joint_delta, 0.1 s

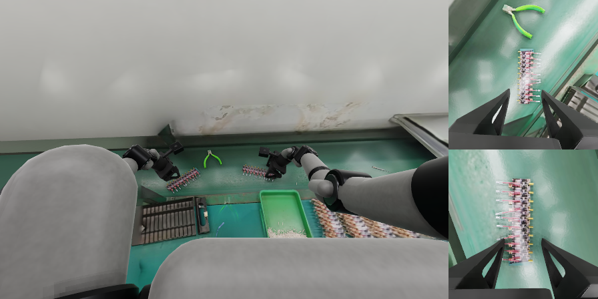R joints -23 -2 13 -42 -64 -7 -64, 592 -158 7, 13 42 -90, 97 -26 1, 67. L joints -8 43 -15 -96 -3 38 -50, 532 266 72, 29 -35 -89, -77 -64 1, 59. Torso joints 688. Base. Camera 63 59 692, 70 -1 -72, 0 -100 1

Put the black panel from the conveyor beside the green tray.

R500500500500501500500498 L500500500500500500500502 B500500500
